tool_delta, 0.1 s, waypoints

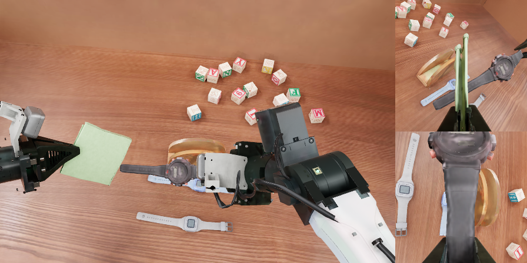R 64 582 248, -46 81 35, 2 -39 92, 18. L -210 544 270, 84 36 41, 54 -48 -69, 5. Camera 805, 2 87 50, 100 -2 0

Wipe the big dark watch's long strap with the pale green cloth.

R500500499500500500482 L495528518497498489495
